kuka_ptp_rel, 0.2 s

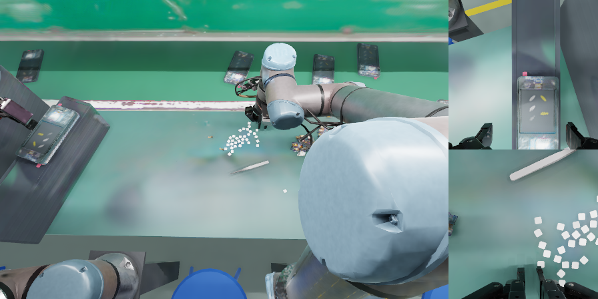R joints 95 -72 116 -134 -90 9, 499 -130 28, 1 0 -100, 6 100 0, 16. L joints 98 -105 112 -97 -89 27, 359 495 263, 0 0 -100, 31 95 0, 88. Camera 71 -16 754, 41 2 -91, 2 -100 -1

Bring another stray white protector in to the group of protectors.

R: PTP_REL {A1 -6.07, A2 1.96, A3 -2.64, A4 0.75, A5 -0.05, A6 -7.93}
R: GRIP(16.1)
